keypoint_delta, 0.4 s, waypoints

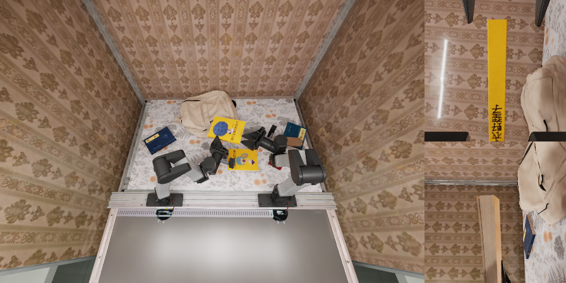R 139 789 459, -83 1 56, 1 100 0, 63. L -7 792 473, 40 -8 91, 8 100 5, 12. Camera 956, -3 87 50, 100 4 0

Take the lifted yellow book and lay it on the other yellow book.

R481493519500496499503505504 L500500500499488499501512501
